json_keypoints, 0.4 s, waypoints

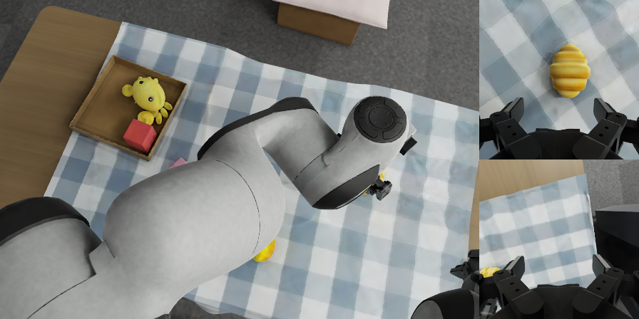R 349 -338 244, 0 0 -100, -97 24 0, 85. L 576 -204 86, 12 -14 -98, -59 -80 4, 85. Camera 267 -35 903, 33 8 -94, 24 -97 0
{"right": {"points": [349.5, -337.3, 363.8, 400.3, -350.3, 243.8, 298.4, -325.0, 243.8]}, "left": {"points": [562.1, -187.6, 203.6, 545.0, -246.1, 87.7, 607.3, -161.9, 83.4]}}

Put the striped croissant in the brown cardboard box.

{"right": {"points": [349.2, -337.3, 363.8, 400.3, -350.5, 243.9, 298.5, -324.9, 243.7]}, "left": {"points": [570.4, -224.2, 200.1, 556.8, -280.0, 82.4, 619.9, -196.1, 82.2]}}
